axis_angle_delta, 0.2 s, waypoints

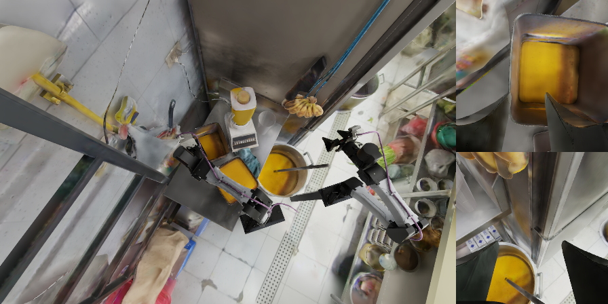R 273 -194 213, 96 12 -25, 12 -99 0, 83. L 408 461 185, 76 0 -66, 11 -99 13, 44. Camera 98 386 1156, 25 -7 -96, -30 -95 -1

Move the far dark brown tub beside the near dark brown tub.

right position: 0.0 0.0 0.0; rotation: 0.13 -0.93 0.35 0.1; gripper: 8.4
left position: 0.5 1.2 0.1; rotation: -0.40 -0.76 -0.51 2.2; gripper: 4.4
